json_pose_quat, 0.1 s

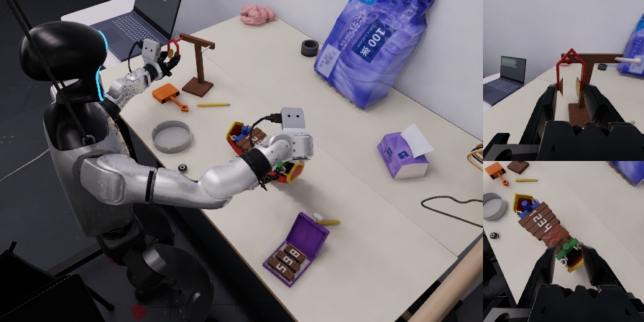R 412 -127 143, 29 61 -74, 90 -44 -1, 39. L 322 381 142, 86 51 -4, 51 -86 1, 38. Camera -8 -657 851, 32 58 -75, 88 -48 0
{"right": {"position": [0.412, -0.127, 0.143], "rotation": [0.196, -0.793, -0.491, -0.305], "gripper": 0.039}, "left": {"position": [0.322, 0.381, 0.142], "rotation": [0.180, -0.694, -0.194, -0.670], "gripper": 0.038}}

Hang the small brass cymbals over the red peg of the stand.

{"left": {"position": [0.332, 0.387, 0.145], "rotation": [0.185, -0.691, -0.191, -0.672], "gripper": 0.022}}
